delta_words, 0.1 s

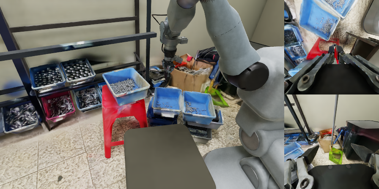R 821 461 971, -41 28 87, 91 0 42, 101. L 145 471 799, -1 100 1, 37 1 -93, 7. Camera 984, 0 59 81, 100 0 0

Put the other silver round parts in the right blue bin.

L right 63 down 27 away 18 cw 4 close 7
